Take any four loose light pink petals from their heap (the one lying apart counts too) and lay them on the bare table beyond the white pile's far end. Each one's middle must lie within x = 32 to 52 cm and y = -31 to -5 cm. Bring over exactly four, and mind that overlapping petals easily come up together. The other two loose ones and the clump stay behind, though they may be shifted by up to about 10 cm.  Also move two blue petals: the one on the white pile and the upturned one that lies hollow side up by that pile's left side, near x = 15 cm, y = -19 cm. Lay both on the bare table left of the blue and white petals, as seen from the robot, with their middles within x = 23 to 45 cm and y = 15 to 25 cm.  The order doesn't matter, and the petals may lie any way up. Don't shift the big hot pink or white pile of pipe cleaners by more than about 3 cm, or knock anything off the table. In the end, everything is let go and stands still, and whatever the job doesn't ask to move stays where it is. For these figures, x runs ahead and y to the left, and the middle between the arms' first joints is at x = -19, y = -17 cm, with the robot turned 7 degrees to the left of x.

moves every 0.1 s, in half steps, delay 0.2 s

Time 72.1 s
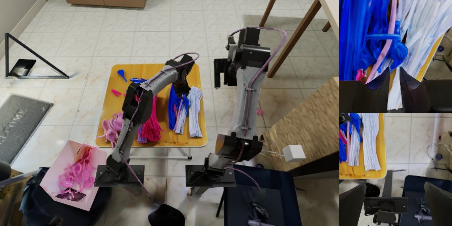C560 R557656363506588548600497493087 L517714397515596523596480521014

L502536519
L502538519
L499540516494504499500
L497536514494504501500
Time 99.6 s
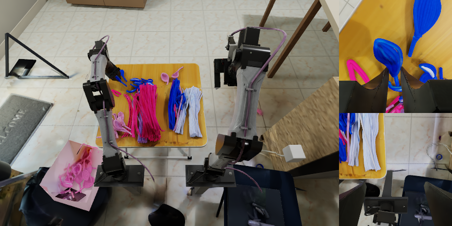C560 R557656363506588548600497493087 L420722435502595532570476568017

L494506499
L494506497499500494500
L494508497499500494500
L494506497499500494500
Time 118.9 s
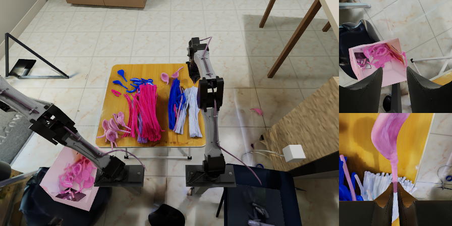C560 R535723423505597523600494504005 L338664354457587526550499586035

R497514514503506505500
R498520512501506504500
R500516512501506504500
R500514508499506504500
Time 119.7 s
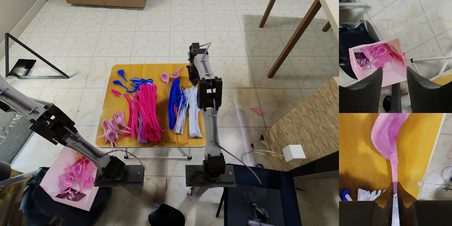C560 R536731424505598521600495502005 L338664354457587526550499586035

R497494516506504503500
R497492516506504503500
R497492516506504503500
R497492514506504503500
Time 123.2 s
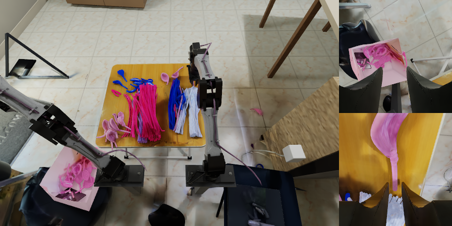C560 R535731426504597523600496500018 L338664354457587526550499586035

R491430486506496501500
R480410488510492500500
R465408479508486502500
R456426467502482500500
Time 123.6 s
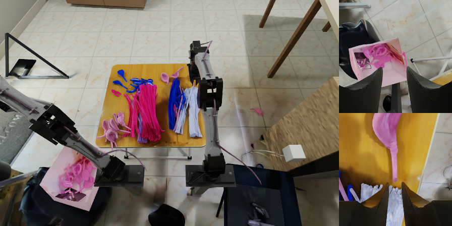C560 R535722424503597524600496500018 L338664354457587526550499586035

R440446464500478500500
R430450462498474500500
R429454456496474501500
R429458456496474501500
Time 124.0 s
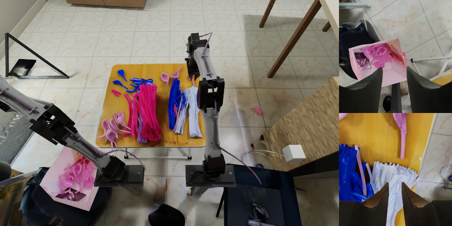C560 R529710419502597526600496507018 L338664354457587526550499586035

R428458460500474502500
R427454457500474502500
R426458453500474502500
R424468451498474500500
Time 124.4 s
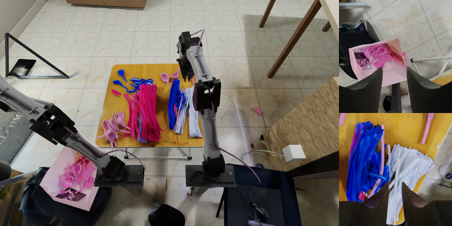C560 R519703412499597523598497519018 L338664354457587526550499586035

R422480448498476500500
R424490442496476499500
R426502441496476499500
R426506443496478499500
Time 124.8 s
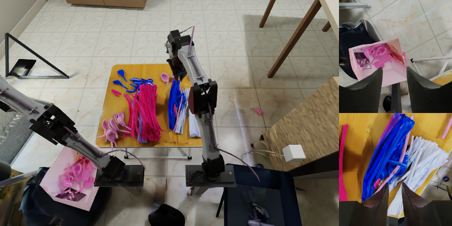C560 R508697404496597523595497530018 L338664354457587526550499586035

R426510441496478499500
R426512443498478502500
R426512443498480502500
R428510441496480499500
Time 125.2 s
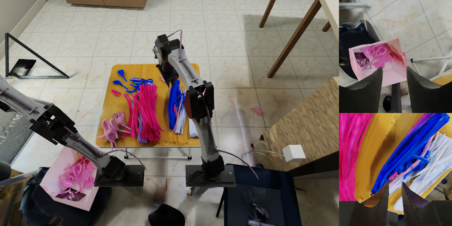C560 R498697397493597523592497540018 L338664354457587526550499586035

R426512441496480499500
R426512441498482502500
R428514441498482502500
R428512439498484500500
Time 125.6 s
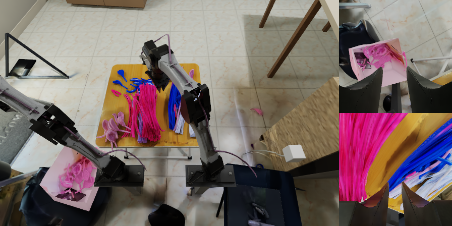C560 R485697388490597522586497552018 L338664354457587526550499586035

R428512439498484500500
R428512439498484500500
R430512442498484500500
R430512442498484500500
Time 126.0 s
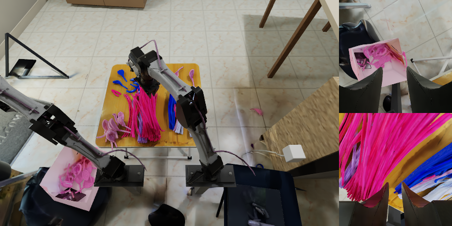C560 R473696379487597521580498560018 L338664354457587526550499586035

R430512443500484500500
R427512447502482500500
R424516451502482500500
R422520452502482500500
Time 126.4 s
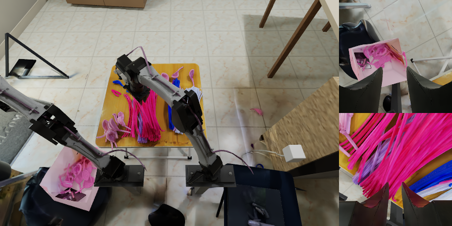C560 R463696370484597520573498568018 L338664354457587526550499586035

R422536452500482498500
R424554451499480496500
R435576459499480494500
R446588465501478494500
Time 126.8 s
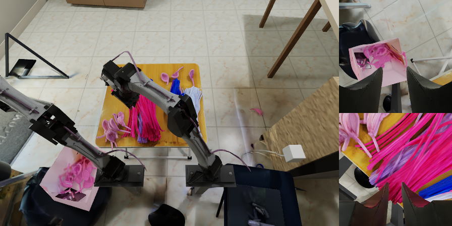C560 R451695362478595520565499576018 L338664354457587526550499586035

R470602476500482492500
R492610478496484487500
R501596484496486487500
R503570484496488489500
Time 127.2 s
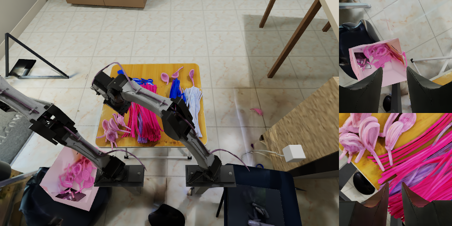C560 R443703359473594521559499580018 L338664354457587526550499586035

R499560485498490491500
R497558485498490491500
R497560483496492491500
R498560481496492489500
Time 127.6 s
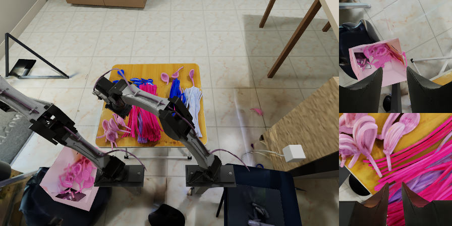C560 R443709360474594521557498582018 L338664354457587526550499586035

R498562481496492489500
R498566481496492489500
R498570481494492489500
R501568482494494487500
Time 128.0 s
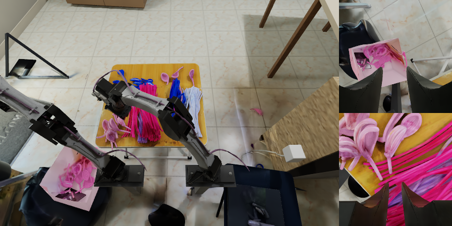C560 R442710360473594522556497583018 L338664354457587526550499586035

R501566482494494487500
R504564480494494487500
R505562483494494487500
R505560483494494487500
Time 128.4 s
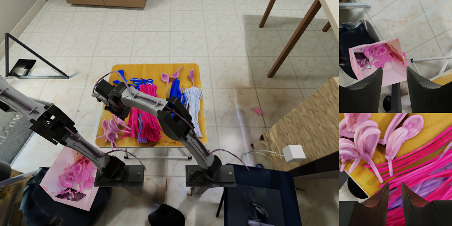C560 R441712359472594522556497583018 L338664354457587526550499586035

R505558483494494489500
R505550485494496489500
R504528491497498493500
R500508498
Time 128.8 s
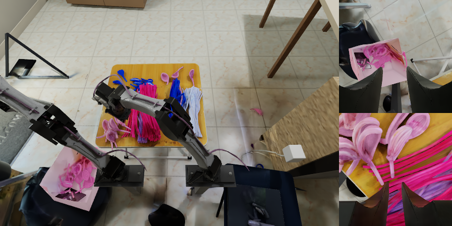C560 R442717358475595519554497584018 L338664354457587526550499586035

hold
R500496502
R500494502
R500496500
R500494502
R500494500
R500494502
R500494502
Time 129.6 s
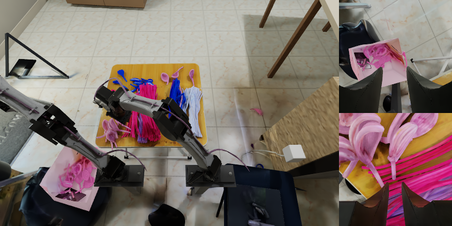C560 R442720357477596518553497584018 L338664354457587526550499586035

R500494500
R500494500
R500494500
R500494502
R500494502
R500494500
R500494500
R500494500
R500494500
R503508496500498500500
R506520491500496500500
R503530493
R500532492
R495520495
R494520497
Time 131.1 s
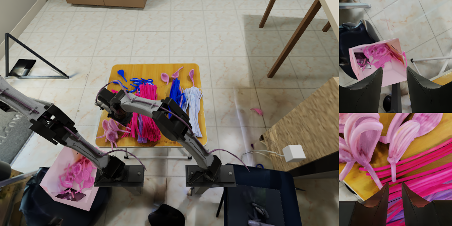C560 R443724356477596518553497585018 L338664354457587526550499586035

R494522499
R494528499
R498532498
R498536498
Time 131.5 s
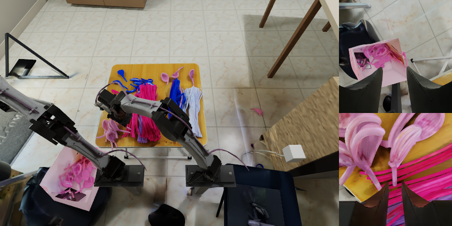C560 R442725357475595519553497585018 L338664354457587526550499586035

R499542496497498495500
R498546498497498495500
R503546494495498493500
R503544493495498493500
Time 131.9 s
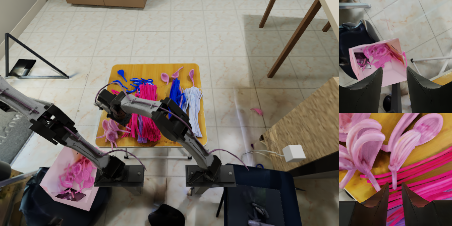C560 R440725357473594520553497585018 L338664354457587526550499586035

R503544493495498493500
R505542493494498491500
R505540493494498491500
R503540493495498493500
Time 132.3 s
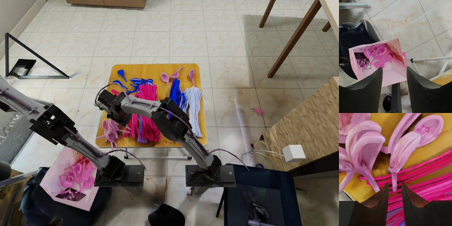C560 R440726357473594520553497585018 L338664354457587526550499586035

R503530494495498493500
R501514496
hold
R495496503
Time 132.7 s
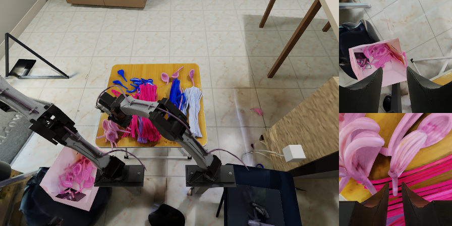C560 R441730356477595518552497585018 L338664354457587526550499586035

R495492503
R493492503
R495494503
R498496502
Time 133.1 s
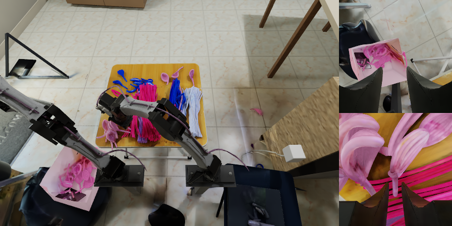C560 R441731356477596518552497585018 L338664354457587526550499586035

hold
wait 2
R500500500500500500495
R500500500500500500495
R500500500500500500494
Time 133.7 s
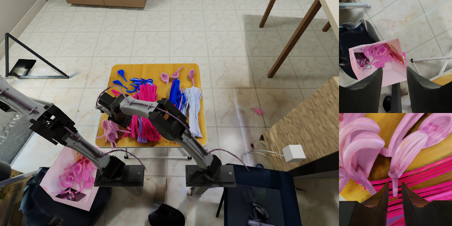C560 R441731357477596518552497585017 L338664354457587526550499586035

R500500500500500500495
R500500500500500500495
R500500500500500500495
R500500500500500500495
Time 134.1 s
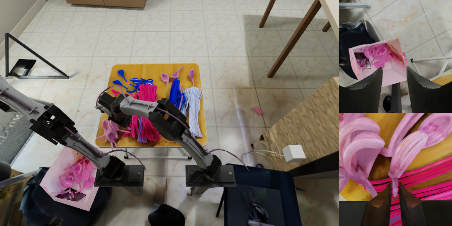C560 R441731357477596518552497585008 L338664354457587526550499586035

R500500500500500500495
R500500500500500500495
R500500500500500500495
R504484501500500500507
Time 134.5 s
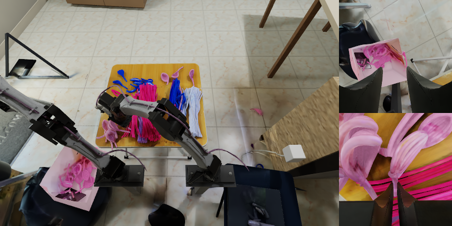C560 R441731357477596518552497585005 L338664354457587526550499586035

R506468501
R505448505
R503432507
R500416510505500507500
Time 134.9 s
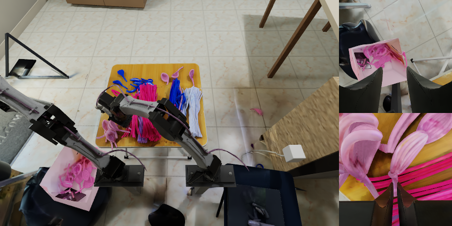C560 R442729356479596517552496586005 L338664354457587526550499586035

R498404510504500509500
R496396511506500509500
R494392511506500511500
R494416511506500511500
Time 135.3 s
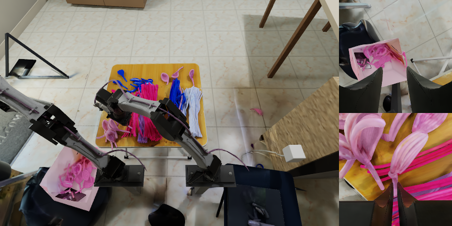C560 R443720355482597515551496586005 L338664354457587526550499586035

R494442511506500511500
R499460506504500509500
R501464504504502509500
R501466504504502509500
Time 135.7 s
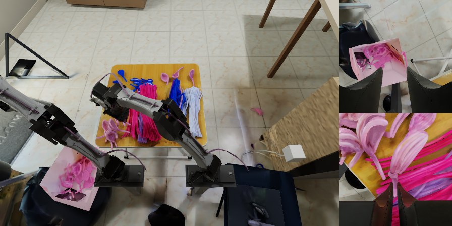C560 R442714356480597516551496586005 L338664354457587526550499586035

R503466505503502507500
R503470505503502507500
R503482505
R504494503
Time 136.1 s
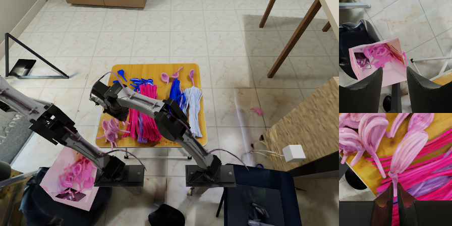C560 R442711356477596518551496586005 L338664354457587526550499586035

R504502503
R504508503
R504508501
R502508498
